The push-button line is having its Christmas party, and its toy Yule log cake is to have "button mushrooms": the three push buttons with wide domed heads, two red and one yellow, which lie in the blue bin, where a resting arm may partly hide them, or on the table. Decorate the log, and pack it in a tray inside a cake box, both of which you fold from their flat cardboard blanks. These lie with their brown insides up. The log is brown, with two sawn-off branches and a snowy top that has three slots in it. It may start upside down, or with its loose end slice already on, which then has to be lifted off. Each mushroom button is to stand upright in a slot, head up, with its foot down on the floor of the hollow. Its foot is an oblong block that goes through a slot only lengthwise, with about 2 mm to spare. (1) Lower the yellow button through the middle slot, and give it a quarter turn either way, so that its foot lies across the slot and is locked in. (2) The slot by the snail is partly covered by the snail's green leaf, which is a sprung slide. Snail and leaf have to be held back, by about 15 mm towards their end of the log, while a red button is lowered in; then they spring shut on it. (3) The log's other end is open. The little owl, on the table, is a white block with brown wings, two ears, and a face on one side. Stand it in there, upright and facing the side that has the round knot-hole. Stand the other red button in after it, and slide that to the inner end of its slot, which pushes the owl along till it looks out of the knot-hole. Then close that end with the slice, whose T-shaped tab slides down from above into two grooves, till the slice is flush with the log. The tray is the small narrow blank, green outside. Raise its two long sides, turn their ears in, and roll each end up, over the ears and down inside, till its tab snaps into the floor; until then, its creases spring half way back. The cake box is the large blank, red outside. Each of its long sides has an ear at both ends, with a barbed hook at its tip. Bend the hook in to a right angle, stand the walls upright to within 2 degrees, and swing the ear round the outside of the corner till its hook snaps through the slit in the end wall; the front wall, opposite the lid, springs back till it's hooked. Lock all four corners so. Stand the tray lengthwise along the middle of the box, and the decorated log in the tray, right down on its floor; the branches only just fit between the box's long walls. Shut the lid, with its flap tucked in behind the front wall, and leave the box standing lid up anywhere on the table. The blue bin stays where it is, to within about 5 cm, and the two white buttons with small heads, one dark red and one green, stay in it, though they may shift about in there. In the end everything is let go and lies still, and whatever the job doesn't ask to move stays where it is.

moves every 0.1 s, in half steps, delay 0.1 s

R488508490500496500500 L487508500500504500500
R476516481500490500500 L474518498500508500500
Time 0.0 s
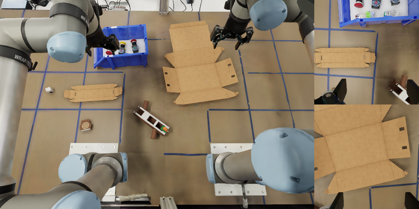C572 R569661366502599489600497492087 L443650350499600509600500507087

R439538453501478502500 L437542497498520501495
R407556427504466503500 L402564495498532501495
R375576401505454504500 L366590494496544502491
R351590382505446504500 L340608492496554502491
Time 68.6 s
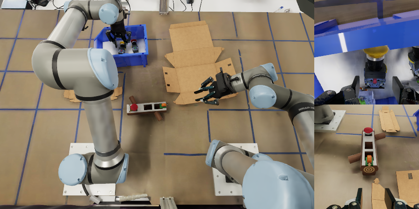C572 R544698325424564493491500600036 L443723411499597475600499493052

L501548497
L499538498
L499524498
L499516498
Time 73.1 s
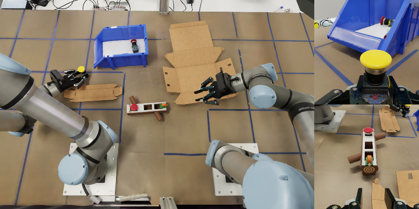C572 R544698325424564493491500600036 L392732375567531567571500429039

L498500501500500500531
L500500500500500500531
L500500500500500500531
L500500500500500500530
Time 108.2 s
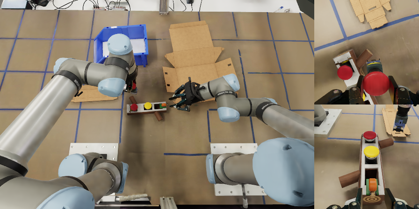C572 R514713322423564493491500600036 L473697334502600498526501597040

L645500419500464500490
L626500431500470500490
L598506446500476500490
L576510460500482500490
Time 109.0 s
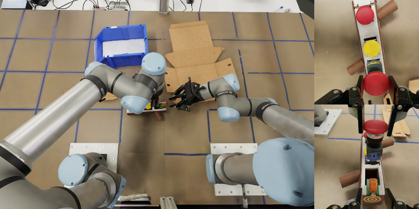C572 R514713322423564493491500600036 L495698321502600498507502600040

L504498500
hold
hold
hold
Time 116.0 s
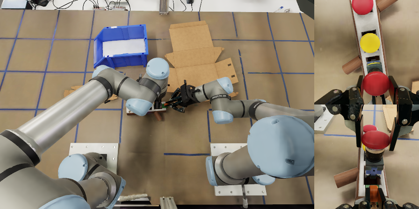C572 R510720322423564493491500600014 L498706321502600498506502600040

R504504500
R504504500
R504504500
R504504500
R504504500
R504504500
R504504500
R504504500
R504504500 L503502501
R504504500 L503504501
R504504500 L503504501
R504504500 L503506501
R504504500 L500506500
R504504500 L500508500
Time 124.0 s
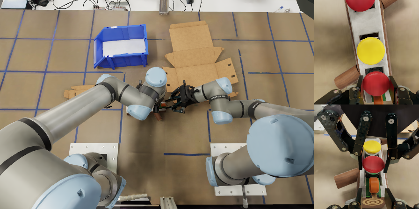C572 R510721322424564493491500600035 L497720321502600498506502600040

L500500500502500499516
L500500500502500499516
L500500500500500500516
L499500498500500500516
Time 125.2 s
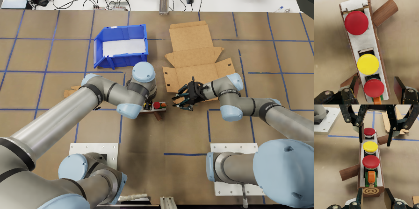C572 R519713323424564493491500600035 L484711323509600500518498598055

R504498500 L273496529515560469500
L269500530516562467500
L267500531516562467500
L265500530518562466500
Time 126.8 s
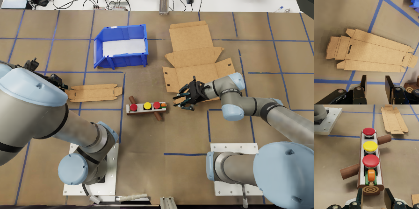C572 R519713323424564493491500600035 L373711339560580505575441531028

L398596513531536477500
L434606508528530481500
L460592505521522484500
L477576503517516489500
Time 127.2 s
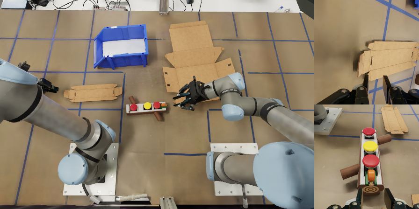C572 R519713323424564493491500600035 L362722340568573505572432512024

L488550502510510493500
L493532499507506496500
L496518500
L496508500
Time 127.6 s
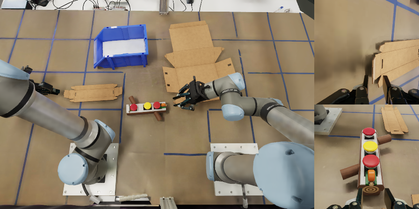C572 R519713323424564493491500600035 L360728341570571505571429506024

L498504501
hold
hold
hold
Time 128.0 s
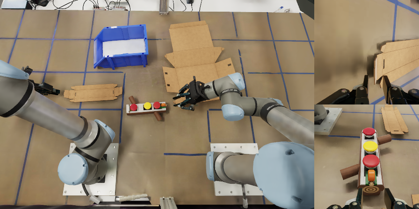C572 R519713323424564493491500600035 L360728341571571505570429505024

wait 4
L504502500
L509506500
L523514501
L536522504
L540524504
L542526503
L538524503
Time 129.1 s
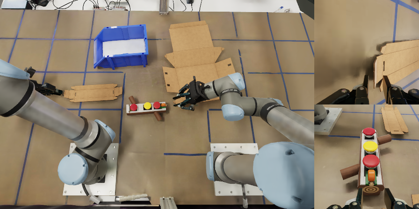C572 R519713323424564493491500600035 L364731341571570505570429505024

L535520502
L528516501
L522512502
L514508501
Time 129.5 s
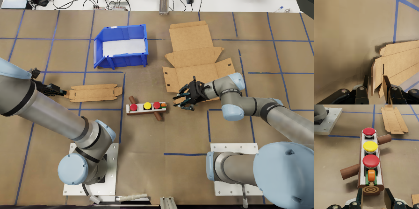C572 R519713323424564493491500600035 L368733341571570505570429505024

L510504502
L507502501500500500476
L504500500500500500476
L502500499500500500476
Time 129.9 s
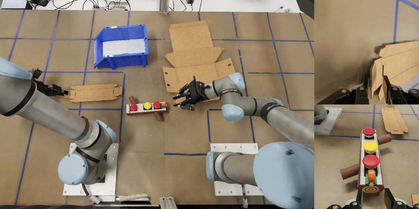C572 R519713323424564493491500600035 L369734342571570505570429505024

hold
L500498500500500500485
hold
hold
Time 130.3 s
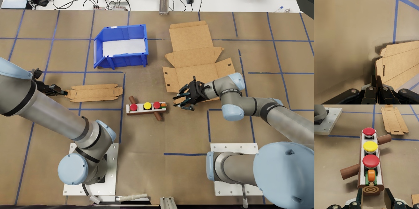C572 R519713323424564493491500600035 L369734342571571505570429505003

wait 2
L502500490500496500497
L502500483500492500497
L508500455500480500497
L514500432500468500497
L521500407500458500497
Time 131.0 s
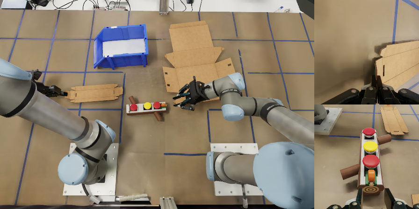C572 R519713323424564493491500600035 L370734338570570509570429509003

L530500389500448500497
L538500380500444500497
L544500375500440500497
L540498393491448496497
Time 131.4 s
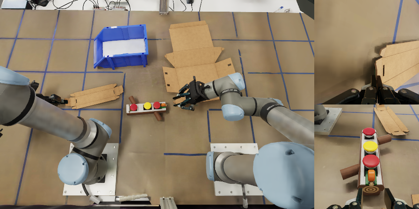C572 R519713323424564493491500600035 L373733325567570523566429523003

L536498413482456491497
L525496441469468485497
L516494462461478478497
L510492476460484476497
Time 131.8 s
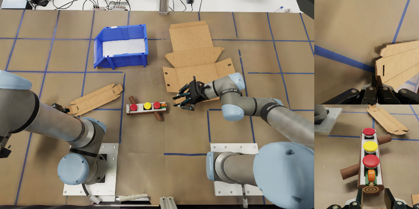C572 R519713323424564493491500600035 L377733315565570529558429540003

L504492486461490478497
L502494492468494483497
L502496495475496486497
L501498497484498491497
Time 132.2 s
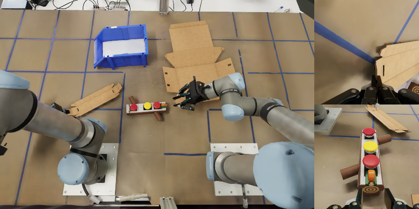C572 R519713323424564493491500600035 L377732314570568521550432553003

L501500497490498494497
hold
hold
hold
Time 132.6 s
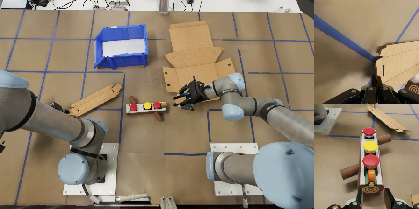C572 R519713323424564493491500600035 L377732313572567519548433556003

hold
hold
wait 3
R479488500497504499500
R457476500495508498500
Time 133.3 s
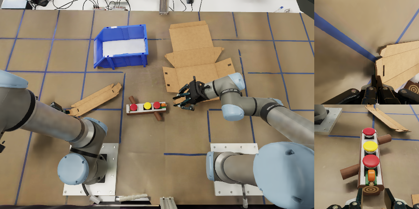C572 R519713323424564493491500600035 L378732313572567519547433557003

R437474501483528498500
R424476502473548496500
R406484502460568494500
R390492502451584492500
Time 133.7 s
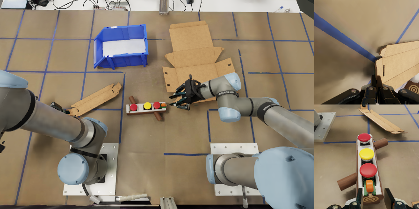C572 R512710323424565498504508600035 L377732313572567519548433556003

R376496500444594493500
R362498501442600492500
R349498501438608499500
R336496503438616503500
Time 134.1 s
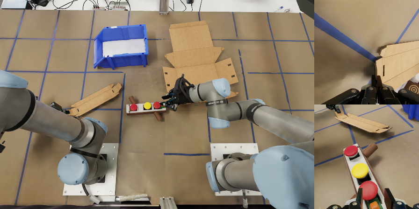C572 R500710323428569508535525590035 L378732313572567519548433556003

R327496503437624509500
R318496503438630515500
R311494503437636518500
R304494502437640522500
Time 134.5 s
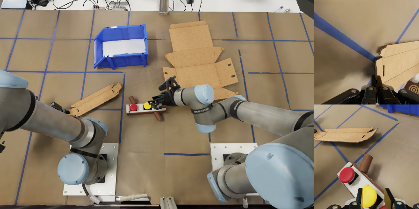C572 R486710324434572520564540566035 L378732313572567519548433556003

R301494501438642528500
R299494500442644535500
R298494498445644541491
R298494498449644545491
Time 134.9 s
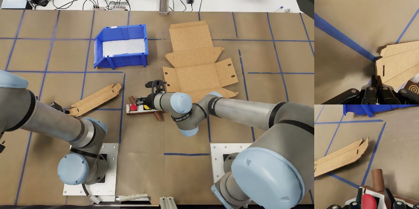C572 R468710325442574534581554523035 L378732313572567519548433556003

R308498497454642549485
R321504495456640550485
R339528495462626547491
R354550494469612544492
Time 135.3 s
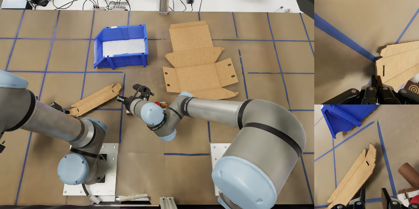C572 R449710326452573549570565472020 L378732313572567519548433556003

R388574494477588537500
R422592494484566529500
R452584496490544519500
R473572496494528514500
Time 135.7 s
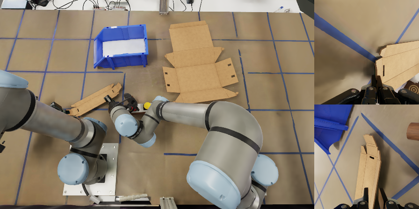C572 R436719325461571558545570444018 L378732313572567519548433556003

R486550499498518508500
R492532498498510505500
R495518498
R497510499
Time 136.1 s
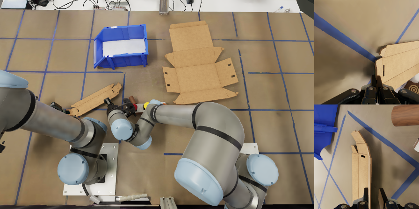C572 R434725325462571560538571440018 L378732313572567519548433556003

R497504499
hold
hold
hold
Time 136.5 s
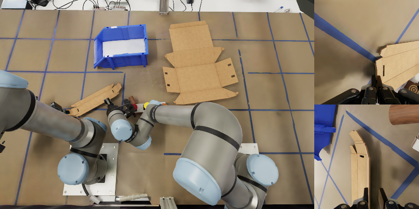C572 R434725325462571560537571440018 L378732313572567519548433556003

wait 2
R498504505
R498506508499500498500
R491516521496500497500
R487522532495500496500
R483528536495500496500
R483528536
R484528533
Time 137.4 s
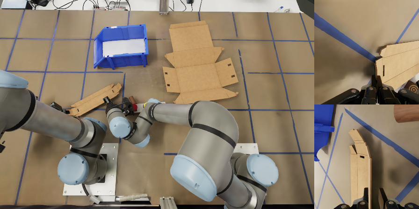C572 R432728329463572559538569439018 L378732313572567519548433556003

R485526531
R487524527
R488522524
R491518521
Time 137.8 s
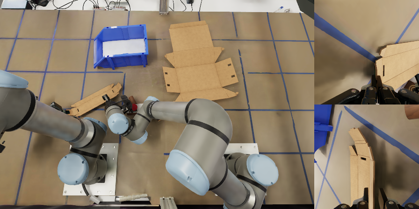C572 R430731332464573558539569439018 L378732313572567519548433556003

R493514517
R495510512
R498506508
R498504505500500500482
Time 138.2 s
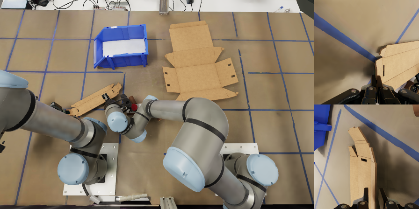C572 R429732334464573558539569438018 L378732313572567519548433556003

R499502503500500500482
R501500502500500500482
hold
hold
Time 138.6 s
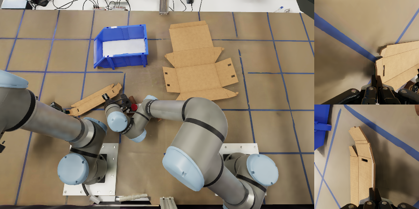C572 R429733334464573558539569439003 L377732313572567519548433556003

hold
hold
hold
L500498500500500500519
L500498500500500500519
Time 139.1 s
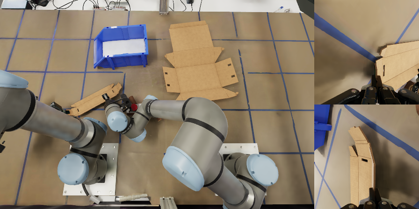C572 R429733334464573558539569439003 L378732313572567519548433556003

L500498500500500500519
L498500501500500500519
L482484496500500500512
L464466492
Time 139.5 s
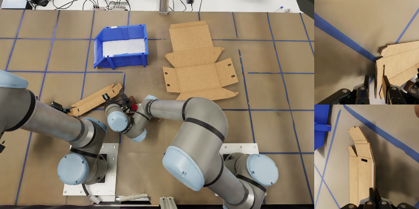C572 R429733334464573558539569438003 L377732313572567519548433557022

L455458488
L451454488
L462464488
L474476493
